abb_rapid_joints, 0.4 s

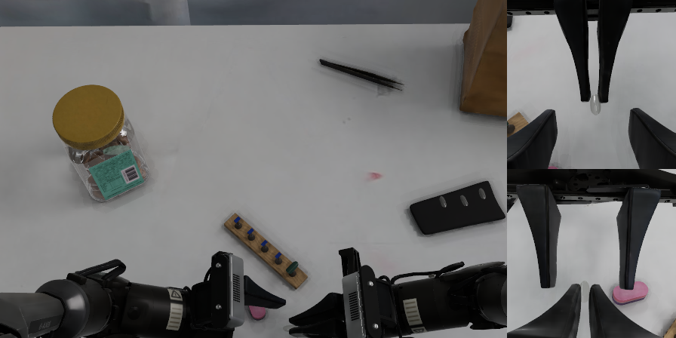R joints 11 112 -38 -78 -57 23, 210 18 81, -7 89 -44, 100 8 1, 6. L joints -11 101 -27 82 -50 -25, 209 51 76, 8 -82 -57, -100 -8 -3, 53. Camera -15 21 881, 48 7 -87, 5 -100 -5
T_ROB_R: MoveAbsJ [10.8,111.6,-38.3,-78.4,-57.5,22.7], vmax, fine, tool0;
T_ROB_R: g_MoveTo 6.2;
T_ROB_L: MoveAbsJ [-11.2,100.8,-27.1,82.3,-49.8,-24.8], vmax, fine, tool0;
T_ROB_L: g_MoveTo 53.4;

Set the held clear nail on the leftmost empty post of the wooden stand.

T_ROB_R: g_MoveTo 3.6;
T_ROB_L: MoveAbsJ [-11.7,100.9,-27.1,81.9,-49.9,-24.9], vmax, fine, tool0;
T_ROB_L: g_MoveTo 54.1;
